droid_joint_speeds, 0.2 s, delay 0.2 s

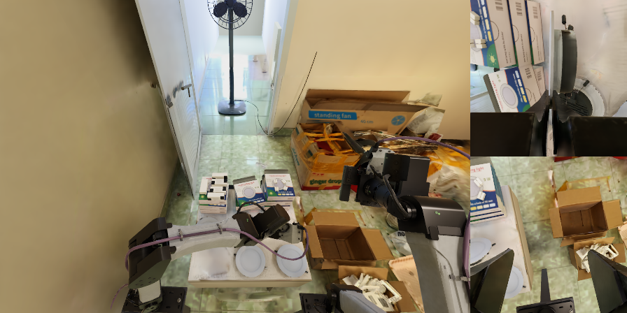R joints -3 63 90 -66 7 1, 257 -342 346, 76 -16 -63, -16 -99 6, 87. L joints -66 105 78 -20 -14 42, 250 -96 137, 49 -51 -71, -81 5 -59, 3. Camera -77 23 837, 69 3 -72, 4 -100 0

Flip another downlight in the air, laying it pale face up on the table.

[-0.02, 0.03, 0.02, -0.01, 0.01, 0.01, 0.00, -0.08, 0.42, -0.10, 0.91, -0.04, 0.80, 1.00]
